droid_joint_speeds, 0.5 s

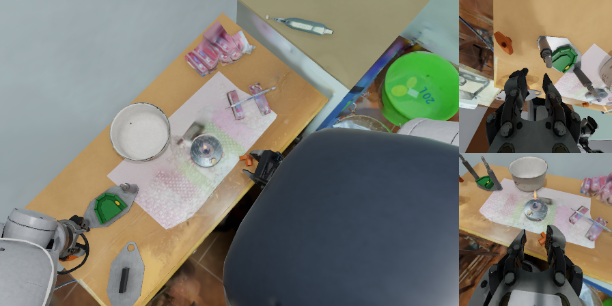R joints -135 -63 65 -131 -88 24 7, 249 -129 188, 89 20 -42, 22 -98 0, 39. L joints -31 -71 68 -78 -83 25 -34, 471 255 197, 1 0 -100, 33 -94 0, 26. Camera 198 25 1087, 12 -16 -98, -80 -59 0

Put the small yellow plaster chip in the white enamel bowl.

[-0.28, 0.02, 0.13, 0.20, 0.22, 0.02, -0.52, 0.69, 0.12, -0.20, -0.14, 0.01, 0.30, -0.13, -0.04, 0.80]
